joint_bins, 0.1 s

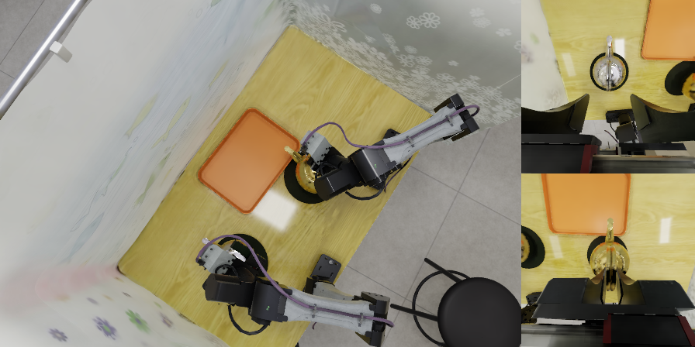R joints 57 70 65 -69 33 57, 179 -77 189, 58 -9 -81, -10 -99 4, 18. L joints 18 69 73 -67 12 22, 241 286 221, 48 -6 -87, -11 -99 0, 86. Camera 239 169 1315, 7 -13 -99, -87 -49 0

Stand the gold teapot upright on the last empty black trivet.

128 128 128 128 128 128 0 128 128 128 128 128 128 254
